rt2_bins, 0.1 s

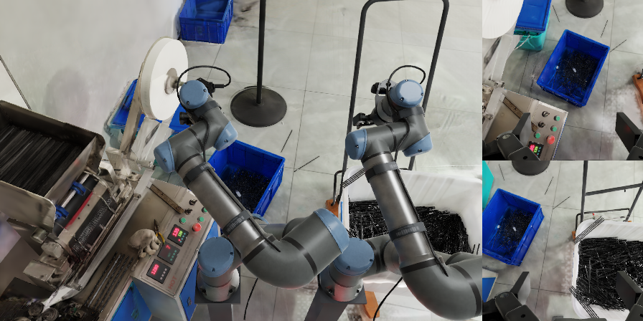R 368 -300 1115, 46 -2 -89, -5 -100 0, 88. L 381 261 1112, 48 -1 -87, -1 -100 0, 88. Camera -537 137 2062, 63 0 -78, 0 -100 0

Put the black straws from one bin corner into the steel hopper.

0 123 118 134 129 132 123 0 133 113 121 128 128 125 0
